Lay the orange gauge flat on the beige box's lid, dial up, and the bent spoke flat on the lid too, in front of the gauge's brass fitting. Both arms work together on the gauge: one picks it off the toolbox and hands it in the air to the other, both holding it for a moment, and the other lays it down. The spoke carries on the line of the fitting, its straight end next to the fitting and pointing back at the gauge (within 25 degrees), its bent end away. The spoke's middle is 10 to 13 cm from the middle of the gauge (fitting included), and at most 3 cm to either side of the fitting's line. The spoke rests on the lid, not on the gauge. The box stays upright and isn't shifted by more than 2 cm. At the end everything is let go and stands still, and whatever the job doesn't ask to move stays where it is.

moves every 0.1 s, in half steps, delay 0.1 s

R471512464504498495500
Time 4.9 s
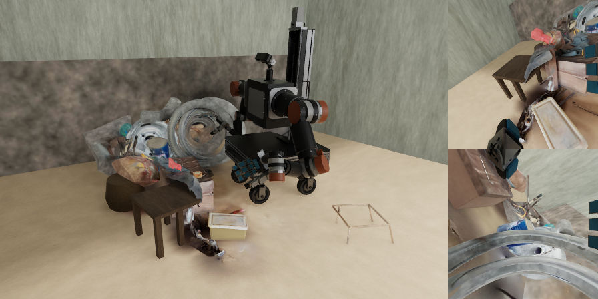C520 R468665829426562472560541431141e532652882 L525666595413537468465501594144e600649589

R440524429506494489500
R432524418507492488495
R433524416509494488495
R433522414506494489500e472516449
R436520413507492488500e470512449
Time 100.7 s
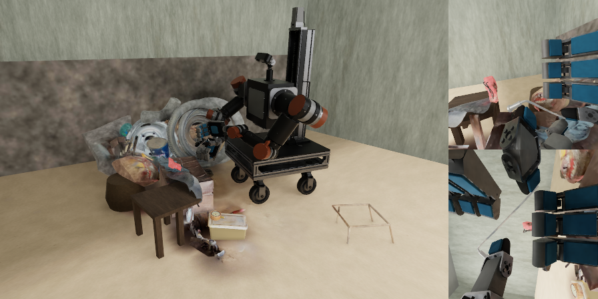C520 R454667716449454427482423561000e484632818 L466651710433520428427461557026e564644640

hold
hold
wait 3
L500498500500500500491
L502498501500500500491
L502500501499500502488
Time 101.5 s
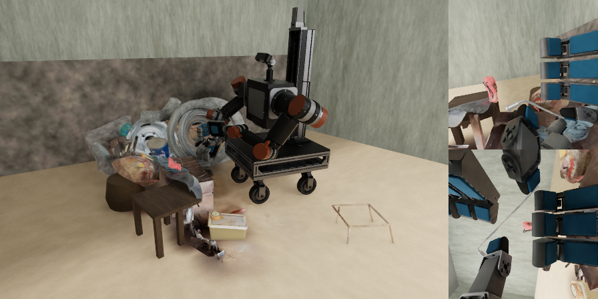C520 R454667716449454427482423561000e484632818 L466651710433520428427461557015e564644640

L500500500500500500492
hold
L500500500500500500496
L500500500500500500495
hold
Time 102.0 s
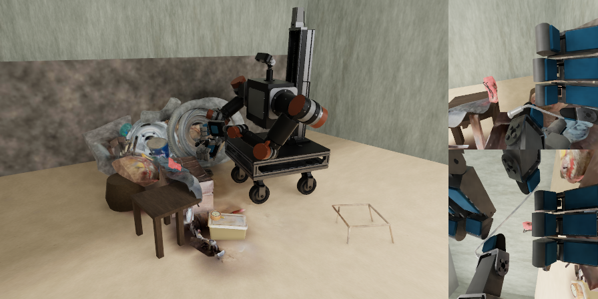C520 R454667716449454427482423561000e484632818 L466651710433520428427461557000e564644641

hold
hold
hold
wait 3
L502498501
L504496499
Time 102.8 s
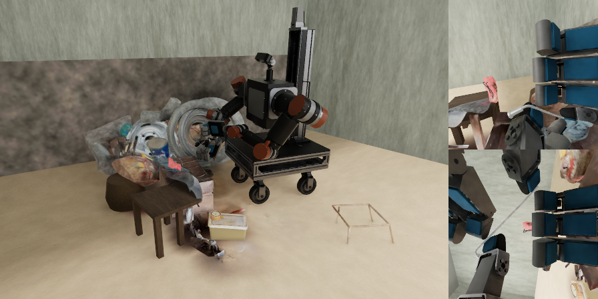C520 R454667716449454427482423561000e484632818 L466651710433520428427461557000e564644641

hold
hold
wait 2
L500502500500500500517
L500500500500500500517
L500500500500500500511
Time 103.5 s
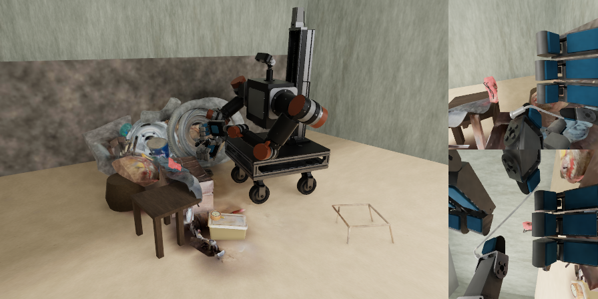C520 R454667716449454427482423561000e484632818 L466651710433520428427461557015e565644641

hold
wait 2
L502500501502498505500
L503500503504496508500
L503502503506498506500
L503500503506498506500
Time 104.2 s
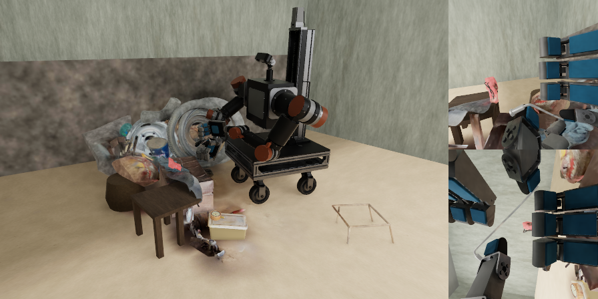C520 R454667716449454427482423561000e484632818 L467650711433519428428456554016e568646642

L504502501506498506500
L505500504506498506500
L505502504506496506500
L505500504506496506500
L503502503506498506500
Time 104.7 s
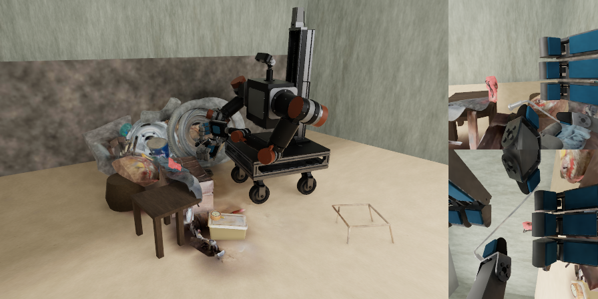C520 R454667716449454427482423561000e484632818 L468650712434519427430449550016e572649644

hold
hold
hold
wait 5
L502500501500500500495
L502500501500500500495
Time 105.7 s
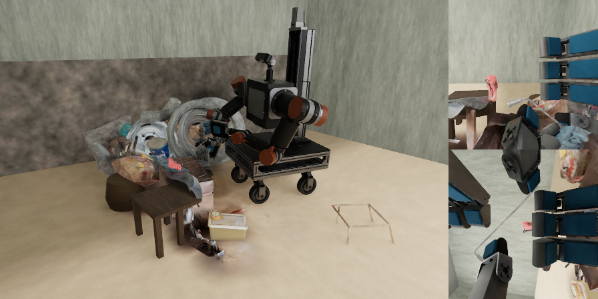C520 R454667716449454427482423561000e484632818 L468651712434519427431447549013e573650645

L500500500500500500490
L500500500500500500490
hold
hold
hold
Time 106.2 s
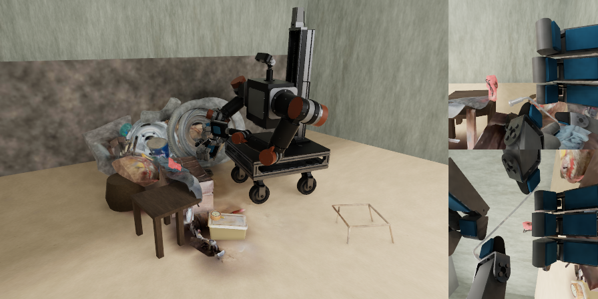C520 R454667716449454427481423561000e484632818 L468651712434519427431447549000e573650645

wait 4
R500500500500500500524
R500500500500500500524
R500500500500500500514
hold
hold
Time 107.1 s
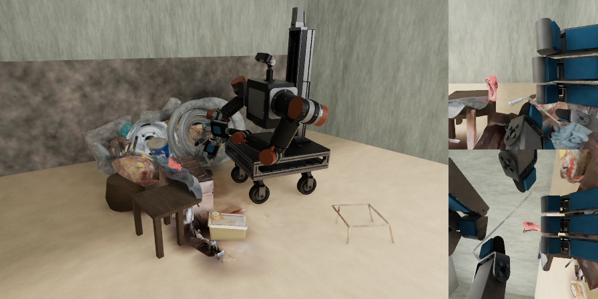C520 R454667716449454427482423561019e484632819 L468651712434519427431447549000e574651643

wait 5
R495504507 L508498490
R491510514 L516496480
R484514526500500500508 L519490458
R479516535500500500508 L520484439
R474514544500502500514 L514512439515500493500
R473510552500502500511 L510540444531502484500
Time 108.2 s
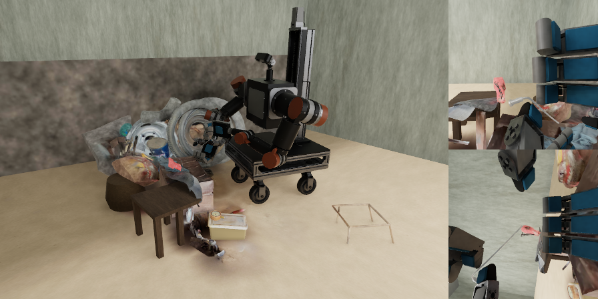C520 R449670723449454427482423561031e482634826 L473650701435525429429446546000e577652633

R475506552500500500516e481498553 L511548440537500481500
R475502551500500500512e483496551 L513546435537496481500
R479500541500500500511 L514546431534494483500
R486502533500500500507 L515544429534492483500
R492500516 L517544425534488483500
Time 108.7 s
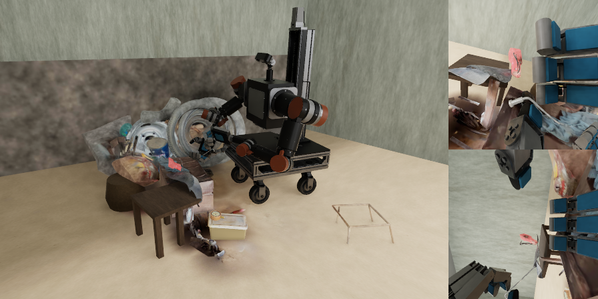C520 R444671735449454427482423561049e479634837 L476662684444559442419447524000e584653616

R499500504 L520546422536484483500
L522548421533482484500
L524550417531482484500
L528550417531480486500
L528550417530476488500
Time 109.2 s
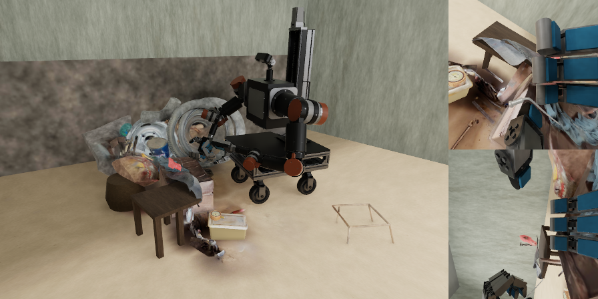C520 R444671736449454427482423561049e479634839 L482673665461581456411455496000e596654606

L531552420528474489500
L534552419523476489500e549498482
L537554422522476491500e546494478
L539554423520474490500
L542552424518474492500
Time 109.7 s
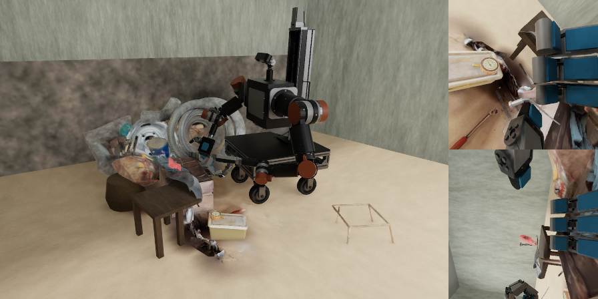C520 R444671736449454427482423561049e479634839 L490687643478593471412468465000e611655603

L544550425517474495500
L544550425513474494500
L546550425513474494500
L550546427512472496500
L553544425508472496500
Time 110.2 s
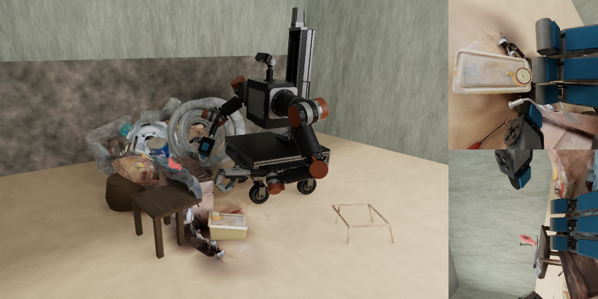C520 R444671736449454427482423561049e479634839 L503700620490598481424480438000e625655604

L554544426507474498500e533492497
L556542427507474498500e531492496
L556540429505470498500
L556540429504468499500
L535560451503480499500
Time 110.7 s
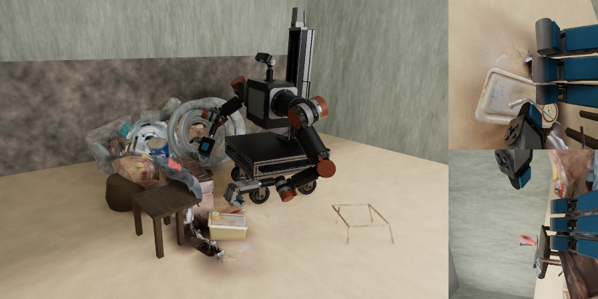C520 R444671736449454427482423561049e479634839 L518711600495599485444485419000e632654606

L513578469501492498500
L502544484
L499510496
hold
hold
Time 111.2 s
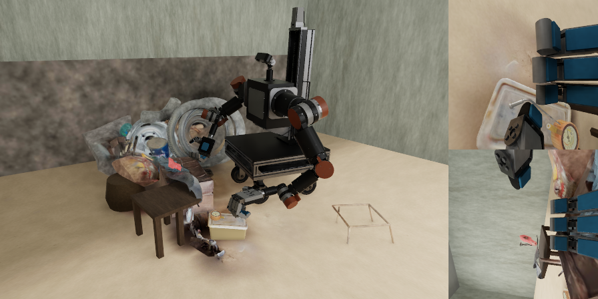C520 R444671736449454427482423561049e479634839 L519721597496599485446486417000e631656608

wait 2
L500504500
L500506500
L500504500
L500504500
L500504500
L500504500
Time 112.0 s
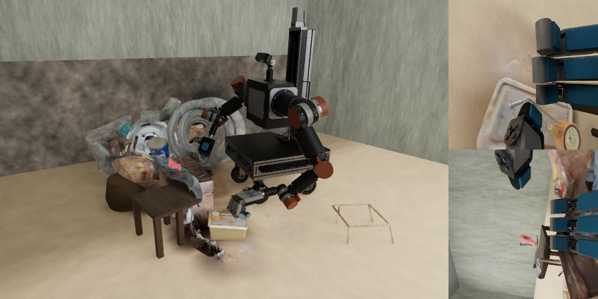C520 R444671736449454427482423561050e479634839 L520722597496599485446486417000e630656608

L500504500
L500504500e493496489
L500504500500502500500e492496487
L500504500
L503506499
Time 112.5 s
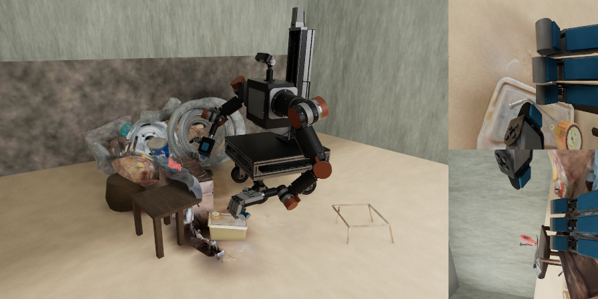C520 R444671736449454427482423561050e479634839 L520723597496599486446486417000e629656607

L501506498
L500504500
L500504500
L500504500
L500504500
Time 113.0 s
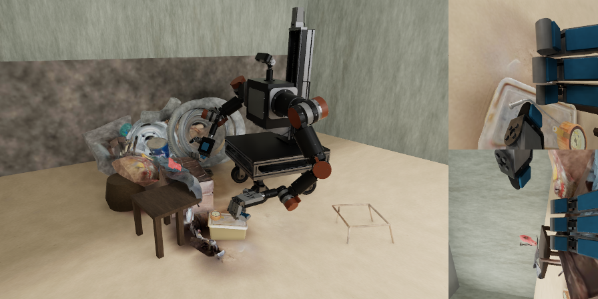C520 R444671736449454427482423561050e479634839 L520725596496599485446486417000e628656607

L500504500
L500504500e491496490
L500506500e490496488
L500506500
L500504500
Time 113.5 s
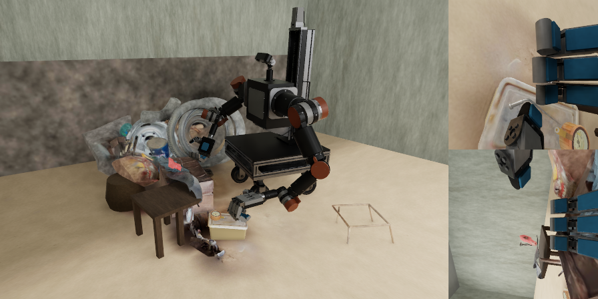C520 R444671736449454427482423561050e479634839 L520726597496599485446486417000e627655606

L500504500
L500504500
L502504501
L503504499
L501504498
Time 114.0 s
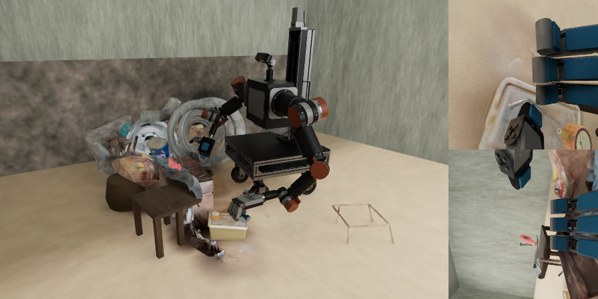C520 R444671736449454427482423561050e479634839 L520727596496599486446486417000e626656606

L500504500
L500506500e489496490
L500506500e487496489
L500504500
L501504498
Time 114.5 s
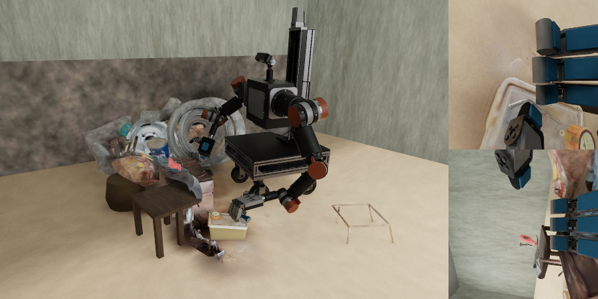C520 R444671736449454427482423561050e479634839 L520729596496599485446486417000e624655605

L501504498
hold
L500504500
L500504500
L500504500
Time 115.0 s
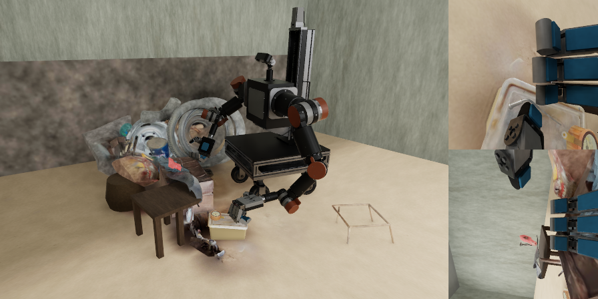C520 R444671736449454427482423561050e479634839 L520730596496599485446486417000e623655605

L501504498
L501504498e490496492
L501504498e488496491
L500504500
L500504500
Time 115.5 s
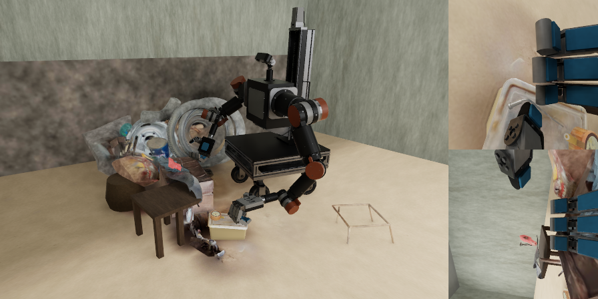C520 R444671736449454427482423561050e479634839 L521731596496599485446486417000e622655604

L500504500
L501506498
L501506498
hold
L500502500
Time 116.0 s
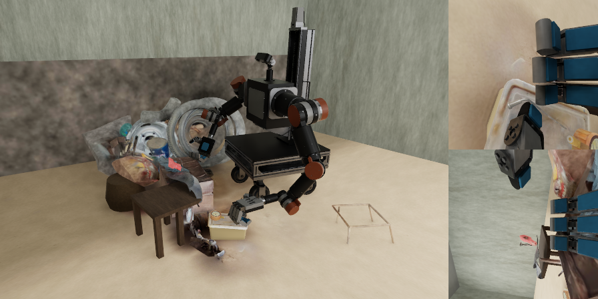C520 R444671736449454427482423561050e479634839 L521732596496599485446486417000e621655604

L500504500
L500504500e489498494
L500504500e488496491
L500504500
L501506498
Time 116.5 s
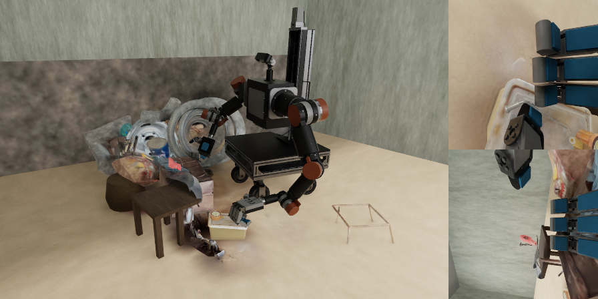C520 R444671736449454427482423561050e479634839 L521733596496599485446486417000e620655604

L501506498
hold
L500502500
L500504500
hold
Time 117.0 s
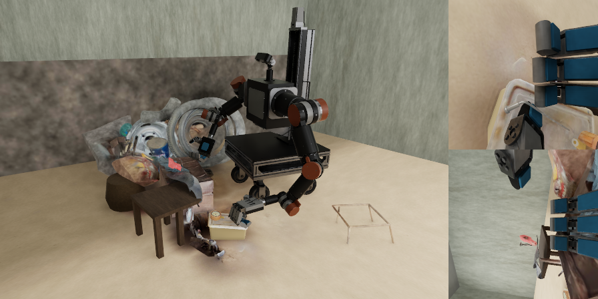C520 R444671736449454427482423561050e479634839 L521734595496599485446486417000e619655604

L500504500
L500504500
Le489498494
Le489496494
hold
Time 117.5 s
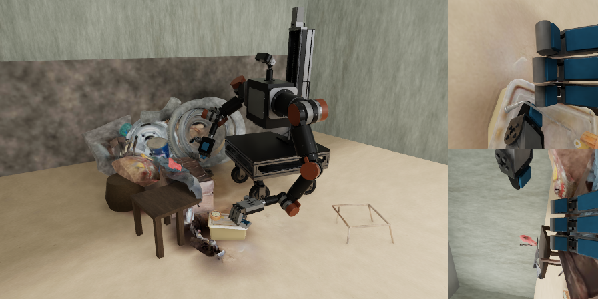C520 R444671736449454427482423561050e479634839 L521734595496599486446486417000e618655604

hold
hold
hold
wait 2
L500498500
L500496500
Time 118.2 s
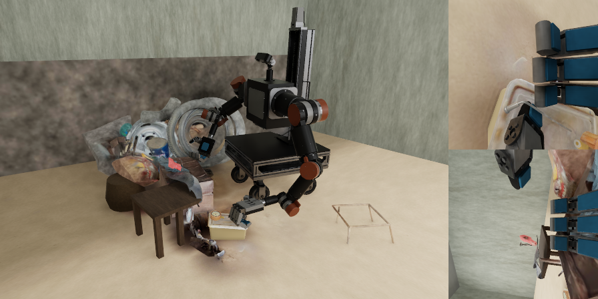C520 R444671736449454427482423561050e479634839 L521734595496599485446486417000e617655604

L498498499
L496498499
L496498499
hold
L496500499
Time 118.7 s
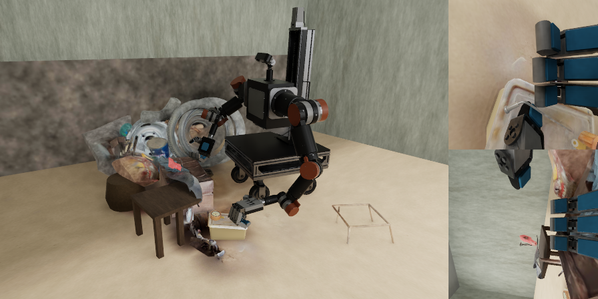C520 R444671736449454427482423561050e479634839 L520734595496599486446486417000e617655603

L494500498
L494498500
hold
Le492496493
Le492496493
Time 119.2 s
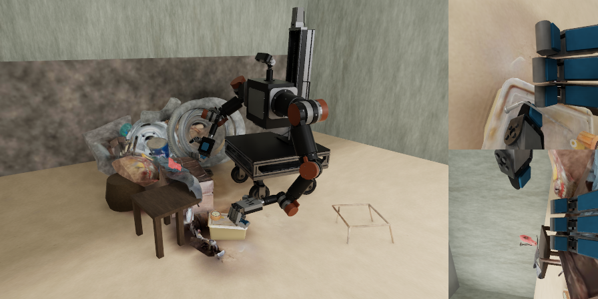C520 R444671736449454427482423561050e479634839 L519734595496599486446486417000e616655603

hold
hold
hold
hold
hold
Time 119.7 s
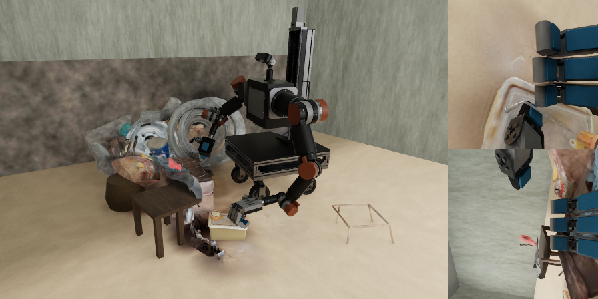C520 R444671736449454427482423561050e479634839 L519734595496599486446486417000e616655603

hold
hold
L501502498500504500500
L501504498
L501504496498504499500
